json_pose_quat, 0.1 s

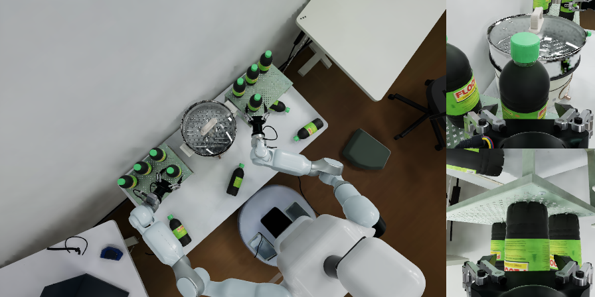R 652 -316 230, 75 -63 -21, 65 76 0, 89. L 666 232 228, 26 -76 -59, -94 -33 1, 90. Camera 461 86 1594, 9 -8 -99, -67 -74 0
{"right": {"position": [0.652, -0.316, 0.230], "rotation": [0.590, 0.269, 0.731, -0.215], "gripper": 0.089}, "left": {"position": [0.666, 0.232, 0.228], "rotation": [0.266, 0.730, -0.513, 0.366], "gripper": 0.090}}

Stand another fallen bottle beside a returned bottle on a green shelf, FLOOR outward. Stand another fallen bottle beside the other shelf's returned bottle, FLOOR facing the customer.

{"right": {"position": [0.627, -0.295, 0.233], "rotation": [0.590, 0.261, 0.736, -0.206], "gripper": 0.090}, "left": {"position": [0.656, 0.259, 0.247], "rotation": [0.257, 0.731, -0.513, 0.369]}}
